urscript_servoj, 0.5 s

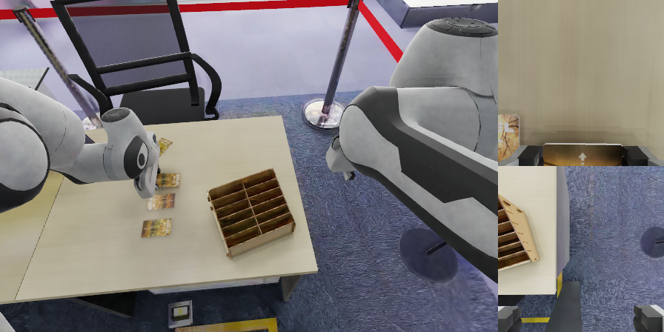R joints -3 -39 -5 -154 -4 115 40, 331 -301 311, 0 -2 -100, 0 -100 2, 78. L joints 9 30 -9 -123 4 153 -48, 562 238 24, 0 -5 -100, 100 1 -1, 53. Camera 57 -37 739, 59 -4 -81, -9 -100 -1
servoj([-0.0552, -0.6832, -0.0842, -2.6825, -0.0725, 1.9991, 0.6905]) # right
rq_move(0) # right
servoj([0.1540, 0.5318, -0.1579, -2.1532, 0.0709, 2.6735, -0.8435]) # left
rq_move(81) # left

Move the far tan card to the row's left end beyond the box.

servoj([0.1418, 0.5706, -0.1417, -2.1089, 0.0879, 2.6647, -0.8449]) # left
rq_move(35) # left
